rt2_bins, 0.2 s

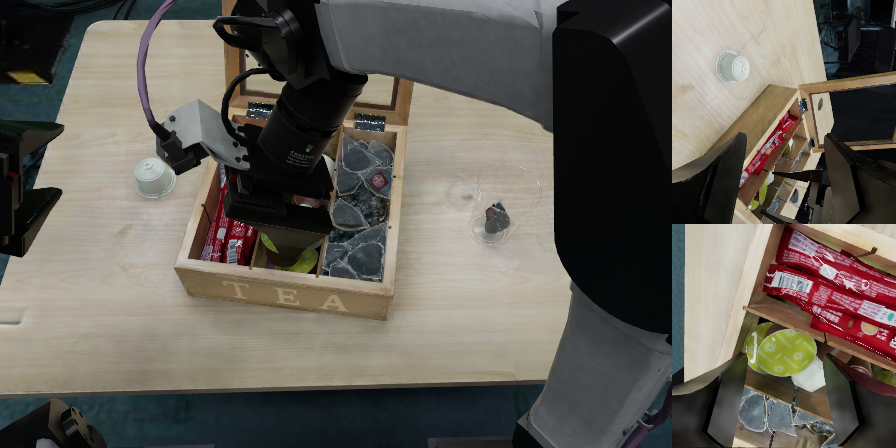R 240 39 90, -23 46 -86, 97 20 -15, 63. L 259 250 178, 88 -2 -47, 45 -30 84, 64. Camera -44 -5 557, 52 -3 -85, -3 -100 1

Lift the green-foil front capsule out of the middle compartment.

0 128 128 128 128 128 128 68 128 128 128 128 128 128 67
